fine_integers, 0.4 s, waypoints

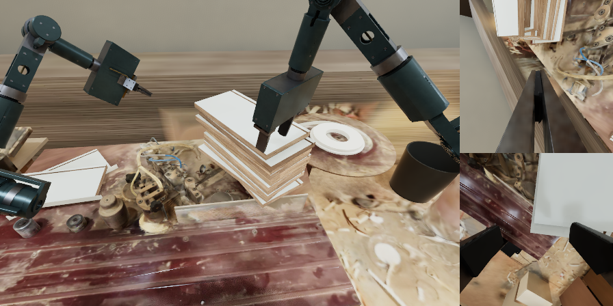R 526 -100 382, 12 13 -99, 73 -69 0, 80. L 772 272 381, 48 -55 -69, -50 47 -73, 0. Base. Camera 105 -1 684, 77 0 -64, 1 -100 0
52598,-10041,38214,-28140,-12098,-2421,8000,77215,27245,38149,-10180,24733,-10922,0,0,0,0

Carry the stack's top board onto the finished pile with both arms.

52588,-10028,38214,-28130,-12103,-2426,8000,77215,27245,38147,-10174,24740,-10917,0,1146,-184,-405
